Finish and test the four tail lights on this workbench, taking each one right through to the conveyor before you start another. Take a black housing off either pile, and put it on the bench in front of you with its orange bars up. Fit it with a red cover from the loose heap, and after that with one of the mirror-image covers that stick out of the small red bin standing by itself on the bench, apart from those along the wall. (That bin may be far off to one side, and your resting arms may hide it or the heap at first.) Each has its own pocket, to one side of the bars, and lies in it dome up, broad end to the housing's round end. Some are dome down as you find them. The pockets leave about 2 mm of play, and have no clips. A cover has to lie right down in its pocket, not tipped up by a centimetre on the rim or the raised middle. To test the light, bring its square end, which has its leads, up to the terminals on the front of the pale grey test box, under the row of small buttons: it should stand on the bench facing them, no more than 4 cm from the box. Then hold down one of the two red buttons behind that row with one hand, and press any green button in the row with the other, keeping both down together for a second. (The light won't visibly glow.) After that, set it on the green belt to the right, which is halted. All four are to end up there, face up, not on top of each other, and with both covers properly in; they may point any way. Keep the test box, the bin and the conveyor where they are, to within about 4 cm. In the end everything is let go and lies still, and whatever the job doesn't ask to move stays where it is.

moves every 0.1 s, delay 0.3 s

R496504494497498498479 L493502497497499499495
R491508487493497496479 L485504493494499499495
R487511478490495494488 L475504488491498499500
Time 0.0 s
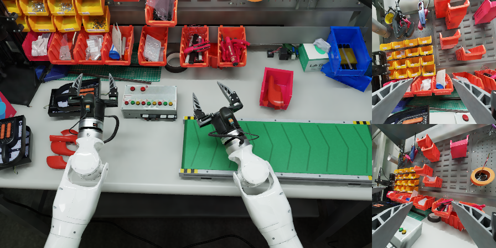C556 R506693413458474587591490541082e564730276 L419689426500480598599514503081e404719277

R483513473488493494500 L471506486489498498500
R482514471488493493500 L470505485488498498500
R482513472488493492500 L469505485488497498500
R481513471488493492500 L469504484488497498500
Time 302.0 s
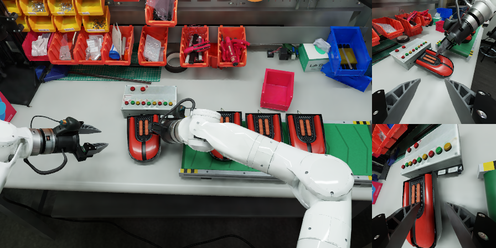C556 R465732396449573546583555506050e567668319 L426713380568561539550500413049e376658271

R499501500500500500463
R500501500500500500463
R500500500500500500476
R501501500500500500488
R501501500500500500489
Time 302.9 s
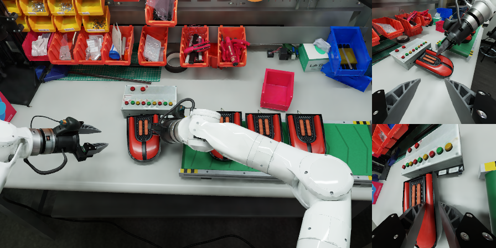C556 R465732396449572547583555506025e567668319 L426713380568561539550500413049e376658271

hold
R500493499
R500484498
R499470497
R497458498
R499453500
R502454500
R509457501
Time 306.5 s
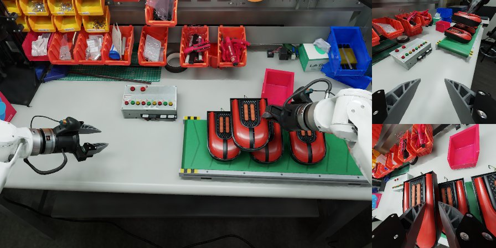C556 R552702386456574551584554495025e610666278 L426713380568561539550500413049e376658271

R537492499502503502490
R537493499501503502490
R537493500
R530492500502503500490
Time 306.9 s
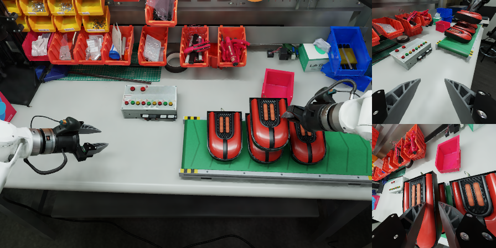C556 R567701385457574552584554493025e611665273 L426713380568561539550500413049e376658271

R525491500501501500490
R528490500e495452493
R535490499501500500490e491444495
R550489497e489444495
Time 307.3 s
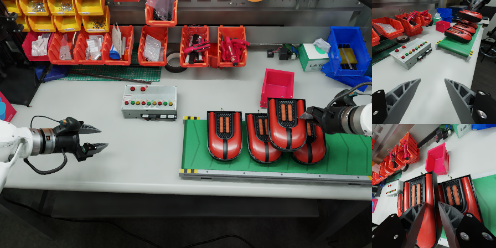C556 R579702384459573554584554490025e612661269 L426713380568561539550500413049e376658271

R565488495501505499490e488450494
R570488494501506498490e488459497
R564490495502506498490e490472501
R548492497502504499490
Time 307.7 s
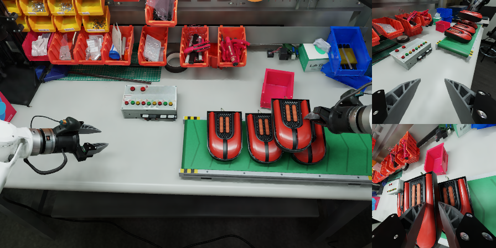C556 R584702384456573552583556492025e611649269 L426713380568561539550500413049e376658271

R539495498
R537496500501503500490e494495514
R537498500501503499490
R537500499
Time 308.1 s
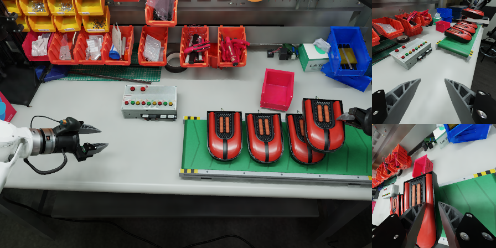C556 R606701381460573555583555488025e607640269 L426713380568561539550500413049e376658271

R535504500501502500490
R533507501
R521505501e494504518
R514509502e495503513
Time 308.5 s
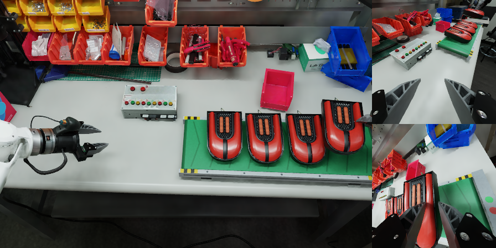C556 R620702380461573556582555486025e606641275 L426713380568561539550500413049e376658271

R510513502501501499490
R511516501
R506507502
R503504503
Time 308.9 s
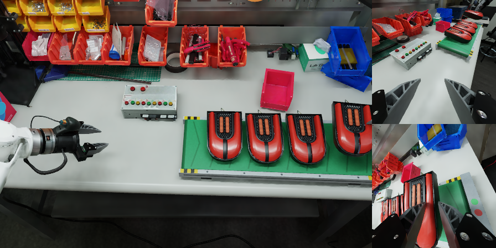C556 R629707380462573557582555485025e604644282 L426713380568561539550500413049e376658271

R501504504
R500504504e497500506
R500502504e497499506
R502504501
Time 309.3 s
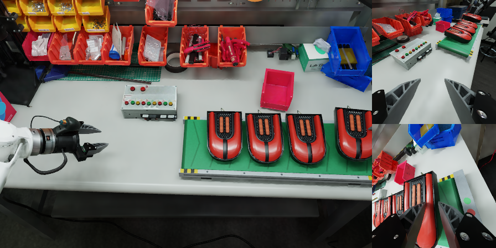C556 R632713379463574557583554484025e604647284 L426713380568561539550500413049e376658271

R500503503
R499502504
R499499504
R500497504
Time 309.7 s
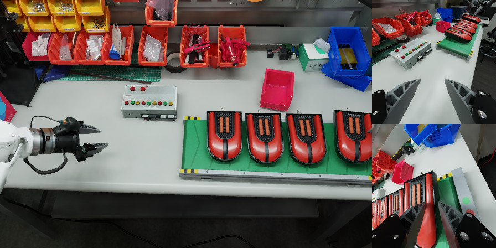C556 R632716379463573557582554484025e604648285 L426713380568561539550500413049e376658271

R499494504
R498494504
R498493504
R499494504
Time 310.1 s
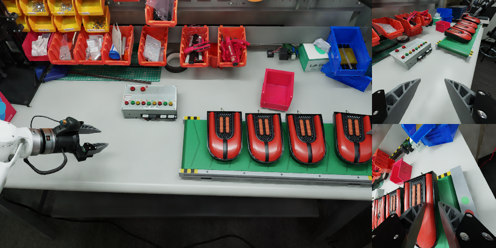C556 R633718379463574557583554484025e604649286 L426713380568561539550500413049e376658271

R499495504
R499498502
R499498501
R499498501
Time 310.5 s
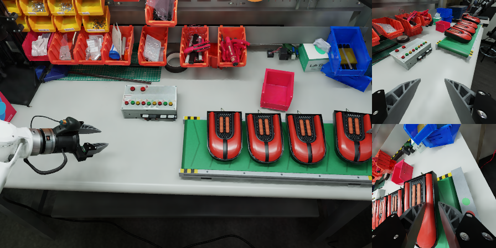C556 R632717379463573557582555484025e604649286 L426713380568561539550500413049e376658271

hold
hold
hold
R500505500499500500490
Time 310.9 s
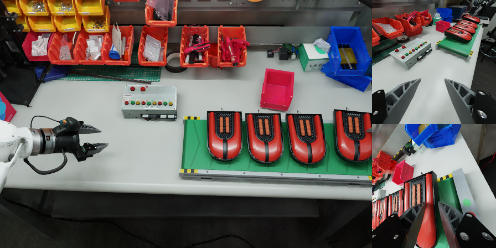C556 R632716380462572558582555485025e604649286 L426713380568561539550500413049e376658271

R500509500498500499490
R500510500
R500507501498500500490
R500507500e497505507
R501508500
R502510498
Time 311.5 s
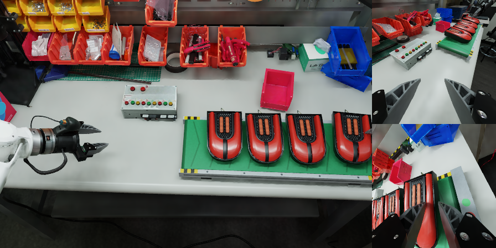C556 R632719380463574556583554484025e603650287 L426713380568561539550500413049e376658271

R501507499
R501505498
R501505498
R501505498
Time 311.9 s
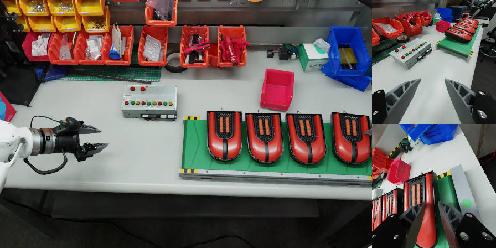C556 R632721380463574556583554484025e603652289 L426713380568561539550500413049e376658271

R501504498
R501504498
R501504498
R501504498
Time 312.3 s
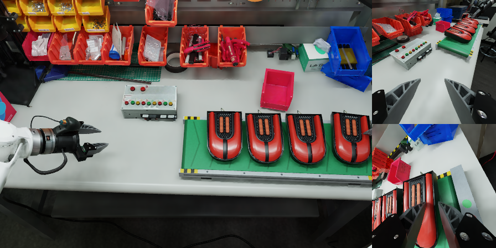C556 R632721381463574556583554484025e603652289 L426713380568561539550500413049e376658271

R500504498
R500504498499500499526
R500504498499500500526
R500502498499500500518
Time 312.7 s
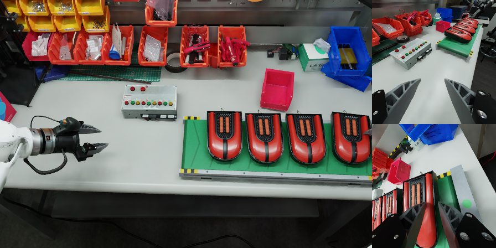C556 R632721381463574556582554484025e603652289 L426713380568561539550500413049e376658271

R502501499
hold
hold
hold
